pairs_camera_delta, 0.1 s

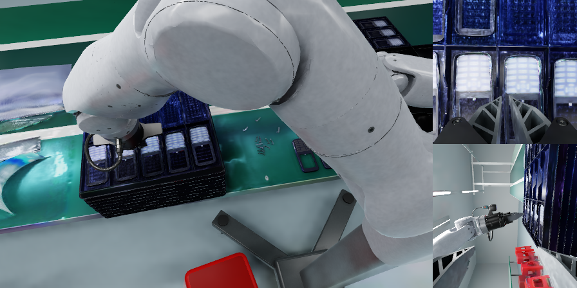R 165 -124 675, -98 18 -8, 4 55 83, 65. L -187 14 682, -5 32 94, 98 -18 11, 8. Camera 762, -1 -56 -83

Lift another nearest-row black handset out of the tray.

R: position x=+5 y=-4 z=-3 rotation rx=-0.4 ry=-1.0 rz=+1.3 grip=+2 | L: position x=+0 y=+0 z=+0 grip=-1
